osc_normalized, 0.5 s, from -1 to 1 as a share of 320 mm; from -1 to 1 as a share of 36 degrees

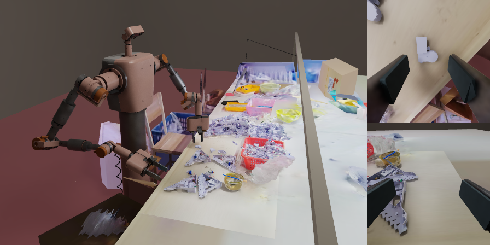R 370 -410 132, 94 0 -35, -1 -100 -1, 78. L 358 206 53, 0 -1 -100, -81 -59 1, 48. Camera 942 -1679 895, -32 88 -34, 94 34 0

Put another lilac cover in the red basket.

[0.000, 0.000, 0.000, 0.000, 0.000, 0.000, -1.00, -0.009, 0.017, -0.083, 0.002, 0.002, 0.002, -0.20]
